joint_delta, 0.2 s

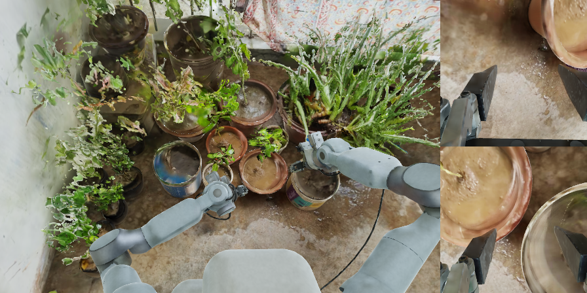R joints 37 47 -112 79 119 -30 0, 549 -278 239, 21 20 -96, 32 -94 -13, 60. L joints 28 -63 33 -100 -125 0 -69, 439 -38 225, 29 -30 -91, 42 -81 40, 59. Camera 33 55 1463, 45 -2 -89, -2 -100 1

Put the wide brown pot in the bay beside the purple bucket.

R557394474659566555629501 L516523527398544447432501
